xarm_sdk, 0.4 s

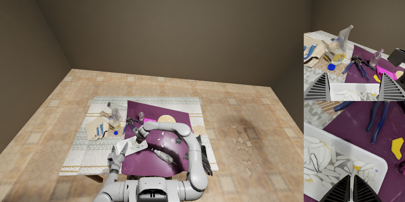R 447 108 38, 14 15 -98, 72 -69 0, 9. L 357 260 183, 93 0 -36, 13 -94 32, 119. Camera -61 26 1289, 64 -3 -77, -1 -100 3
right.set_servo_cartesian([447.0, 108.2, 38.4, -179.7, -12.1, 46.3])
right.set_gripper_position(61)
left.set_servo_cartesian([356.9, 259.6, 183.3, 138.7, -61.4, 45.3])
left.set_gripper_position(840)

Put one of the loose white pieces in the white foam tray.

right.set_servo_cartesian([443.7, 111.3, 34.0, -179.8, -12.0, 46.2])
right.set_gripper_position(140)
